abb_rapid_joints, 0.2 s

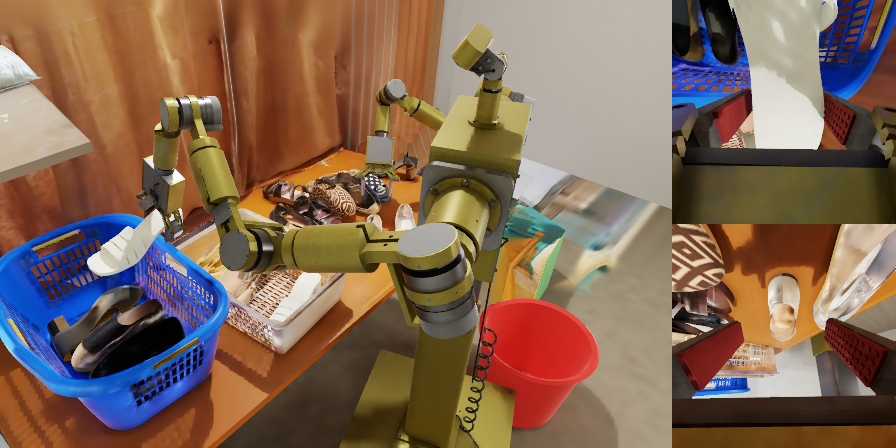R joints -76 54 -95 115 85 -108 -64, 333 -353 121, -15 64 -76, -97 -23 0, 81. L joints -160 -94 126 -65 -29 102 -111, 686 264 298, 38 -10 -92, 88 -27 40, 68. Camera -71 994 966, 31 -76 -56, -93 -38 0
T_ROB_R: MoveAbsJ [-76.2,54.5,-94.7,115.0,85.3,-108.0,-63.8], vmax, fine, tool0;
T_ROB_R: g_MoveTo 81.2;
T_ROB_L: MoveAbsJ [-159.7,-93.6,125.9,-64.9,-28.9,102.4,-110.7], vmax, fine, tool0;
T_ROB_L: g_MoveTo 68.3;

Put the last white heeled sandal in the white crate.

T_ROB_R: g_MoveTo 82.7;
T_ROB_L: MoveAbsJ [-158.2,-100.2,128.3,-69.9,-26.1,110.9,-119.9], vmax, fine, tool0;
T_ROB_L: g_MoveTo 28.1;
